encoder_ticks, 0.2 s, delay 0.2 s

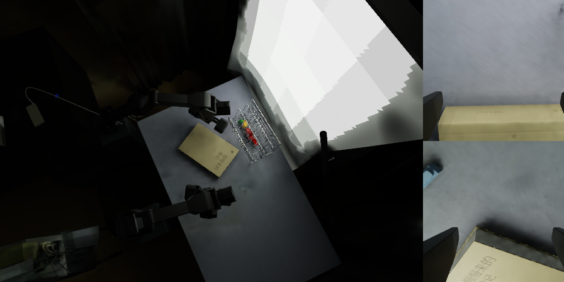R joints -7 92 67 -57 -16 116, 314 -242 94, 16 25 -95, -85 53 0, 69. L joints -24 138 126 -72 -1 -54, 449 53 52, 9 -2 -100, 50 -86 6, 85. Camera 293 -323 1193, 11 24 -96, 91 -42 -1
1965,3098,2816,1395,1869,3364,69,1776,3618,3476,1227,2032,1432,85

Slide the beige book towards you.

1965,3098,2816,1395,1869,3364,69,1777,3663,3496,1220,2033,1435,86
